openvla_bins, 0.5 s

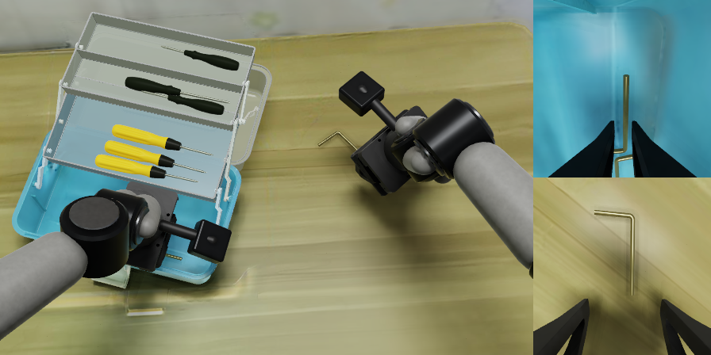R 152 -25 911, -22 12 97, 75 -62 25, 55. L -154 92 887, -1 39 92, -25 89 -38, 14. Camera 879, 0 -38 -92

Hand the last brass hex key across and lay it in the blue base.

128 128 131 126 128 128 140 128 128 128 128 128 128 39
